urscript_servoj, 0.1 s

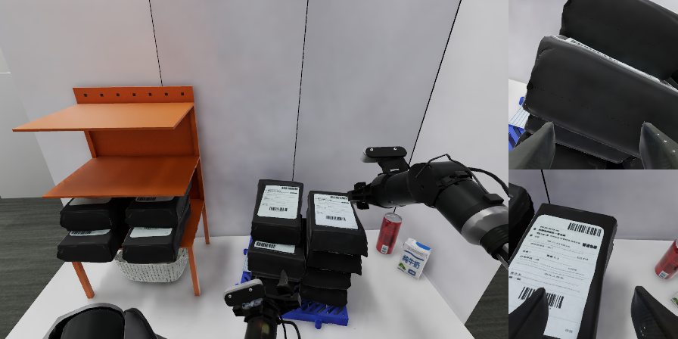R joints 3 78 -82 -1 46 -1, 405 -291 359, 78 3 -62, 6 -100 2, 55. L joints -67 118 -63 -66 -67 13, 329 -66 186, 97 -21 -11, -16 -91 39, 58. Camera -90 -22 683, 89 -2 -45, -3 -100 -1
servoj([0.0592, 1.3631, -1.4326, -0.0243, 0.7987, -0.0104]) # right
rq_move(114) # right
servoj([-1.1635, 2.0589, -1.0955, -1.1582, -1.1660, 0.2274]) # left
rq_move(107) # left

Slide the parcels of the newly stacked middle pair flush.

servoj([0.1616, 1.4646, -1.5088, -0.0682, 0.7780, -0.0043]) # right
rq_move(115) # right
servoj([-1.1644, 2.0733, -1.1153, -1.1681, -1.1817, 0.6443]) # left
